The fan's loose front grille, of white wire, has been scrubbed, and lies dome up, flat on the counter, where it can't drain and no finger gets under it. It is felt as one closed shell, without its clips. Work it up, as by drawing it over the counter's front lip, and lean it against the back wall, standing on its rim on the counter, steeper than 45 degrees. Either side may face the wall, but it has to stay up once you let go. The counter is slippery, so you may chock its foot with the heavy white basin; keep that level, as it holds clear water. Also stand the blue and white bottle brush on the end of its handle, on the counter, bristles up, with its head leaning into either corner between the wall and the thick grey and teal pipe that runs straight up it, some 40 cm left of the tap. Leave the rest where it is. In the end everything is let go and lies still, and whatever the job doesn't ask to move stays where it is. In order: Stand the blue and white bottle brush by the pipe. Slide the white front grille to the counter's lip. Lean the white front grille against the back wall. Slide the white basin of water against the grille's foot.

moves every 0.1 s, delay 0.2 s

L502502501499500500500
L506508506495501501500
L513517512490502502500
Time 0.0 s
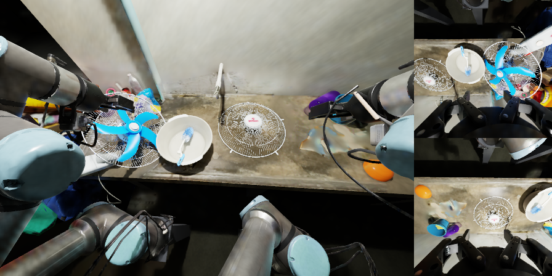C559 R587588322501588547400498507088 L424587336504589546400501507087

L522529519484504503500
L531541526477505504500
L538554531471506505500
L544566533466507506500
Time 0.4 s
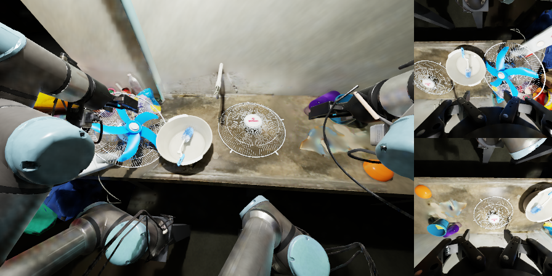C559 R587588322501588547400498507088 L428592339503592538400500509087

L549577534461507507500
L551586532458506507500
L552593529456506507500
L551598524455505507500
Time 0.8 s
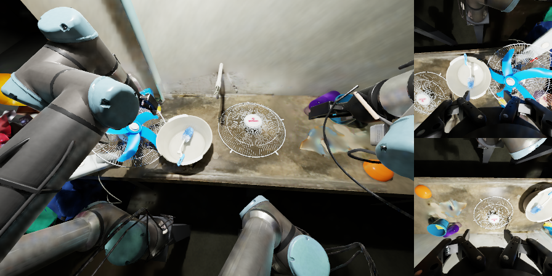C559 R587588322501588547400498507088 L440611348499600505401498515087

L549601519455503507500
L545600513457502507500
L541596508459501507500
L536589503463500506500
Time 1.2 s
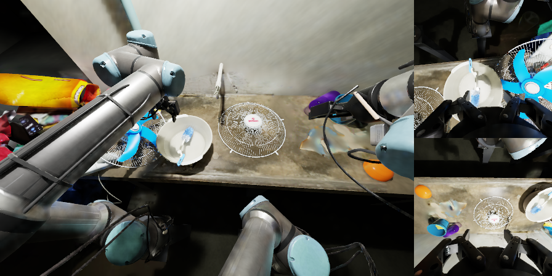C559 R587588322501588547400498507088 L452634353493595469402499519087

L530579500468500505500
L524565498474500504500
L517548498481500503500
L511531498488500502500
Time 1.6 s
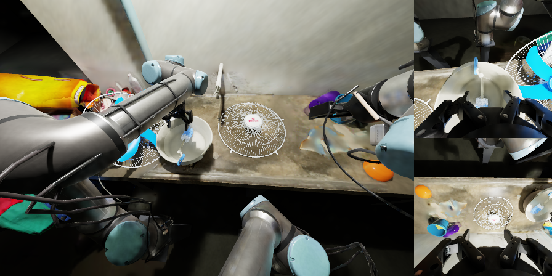C559 R587588322501588547400498507088 L459652354489584446402500519087

L506518499493500502500
L504509499496500501500
L502505500
L501502500
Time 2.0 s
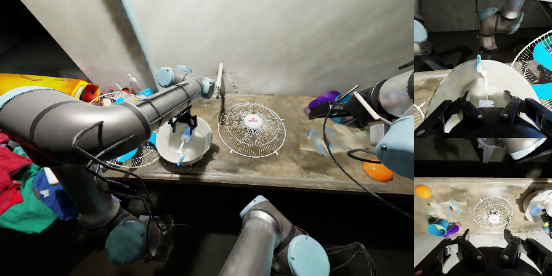C559 R587588322501588547400498507088 L461659353488578438402500519087

hold
hold
hold
hold
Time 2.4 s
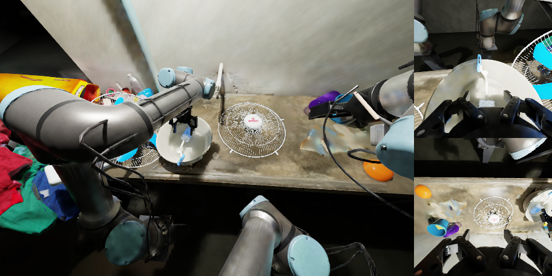C559 R587588322501588547400498507088 L461659353488577437402500519087

hold
L500504496500500500475
L499508493500500500475
L498511490500500500475
L497513489
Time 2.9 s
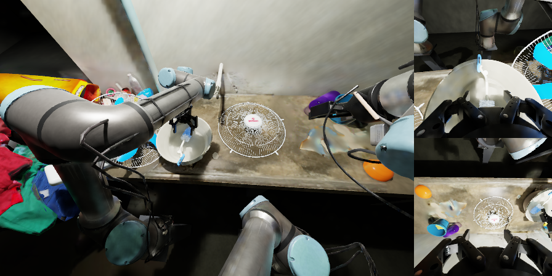C559 R587588322501588547400498507088 L461660353488577437402500519087

L497512489501500500489
L497512489
L498510491
L498509491501501500488
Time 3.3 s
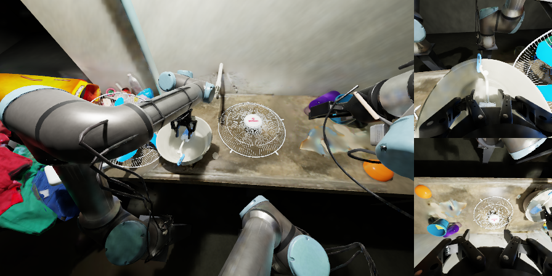C559 R587588322501588547400498507088 L461663350487577437402500520062

L498508492500500500488
L498508493500500500488
L498507493
L499506494
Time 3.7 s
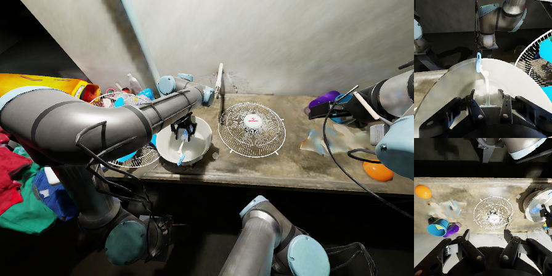C559 R587588322501588547400498507088 L460665349487577437402500520052

L499506494
L499505495
L499505496
L499504496
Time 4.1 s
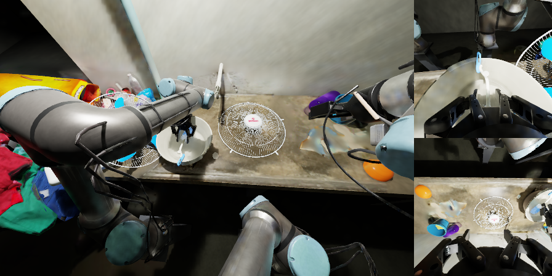C559 R587588322501588547400498507088 L460667347487577437402500520050

L499504496
L499503496
L499503497
L499503497
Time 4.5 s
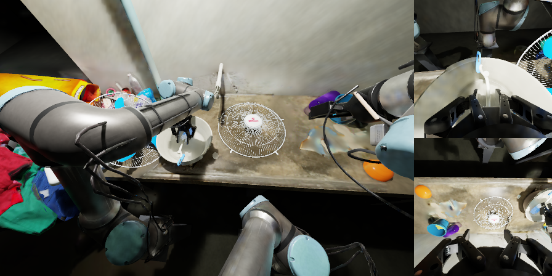C559 R587588322501588547400498507088 L460668346487577437402500520050

L499503497
L499502497
L499502497
L499502497
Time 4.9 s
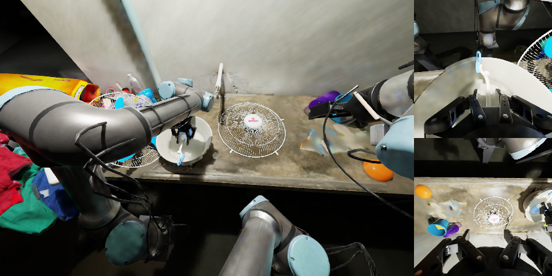C559 R587588322501588547400498507088 L460669346487577437402500520050

L499503497
L499503497
L499502497
L499501498501500500460
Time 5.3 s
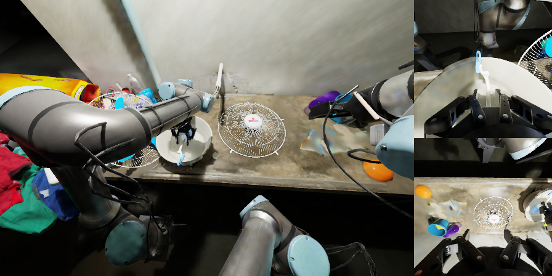C559 R587588322501588547400498507088 L460670345487577437402500520050

L500501498501500500460
L500500499501500500460
hold
L500500500500500500464
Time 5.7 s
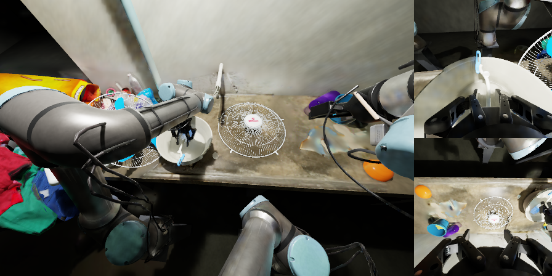C559 R587588322501588547400498507088 L460670345487577438402500520029

L499500500500500500478
L499500500500500500489
L499500500500500500489
L500500500500500500490
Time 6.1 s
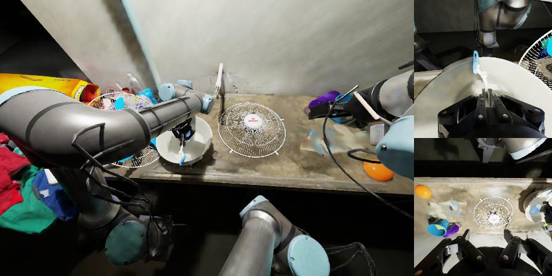C559 R587588322501588547400498507088 L460670345487577438402500520010

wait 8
L497492501503502500490
L495484501506504500490
L492474502509506500490
L490467501512508500490
L485455501516510500490
L481445501520513500490
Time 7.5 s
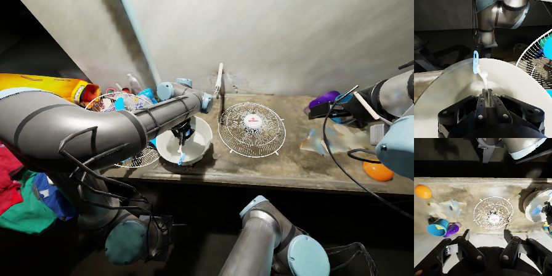C559 R587588322501588547400498507088 L458665345485581444403498524010

L477437501523514501490
L474432500526515501490
L472430499527515501490
L470429497528514501490
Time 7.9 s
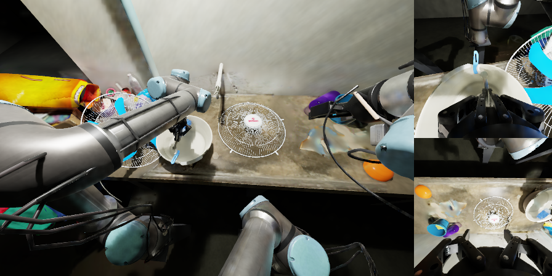C559 R587588322501588547400498507088 L453650345479590461406493534010

L469429496529513502490
L467429494529513502490
L466430493530512502490
L464430492530512502490
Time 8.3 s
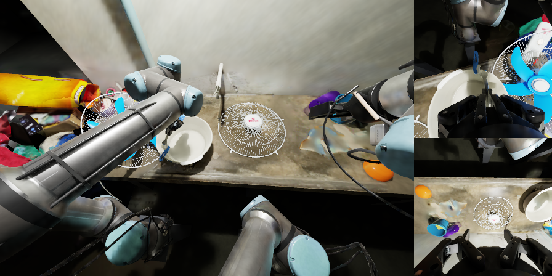C559 R587588322501588547400498507088 L447635345476595483410484540010

L472447493523509501490
L480464495515506501490
L489480497509503500490
L494491498504501500490
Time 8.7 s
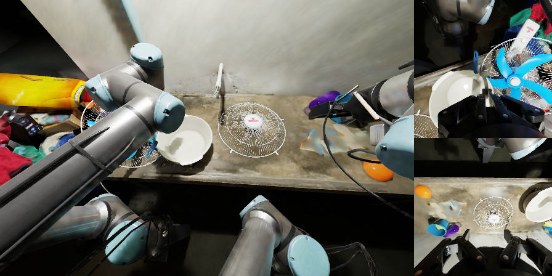C559 R587588322501588547400498507088 L439620343474596506414474544010

L497496499
hold
hold
hold
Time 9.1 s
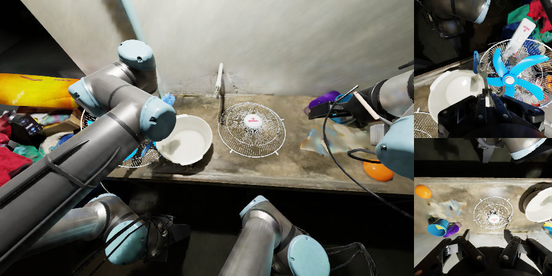C559 R587588322501588547400498507088 L438618343474596510414472543010

hold
L501501503
L504502512502499500490
L507503525505498500490
L511504542509496500490
L514505560513494499490
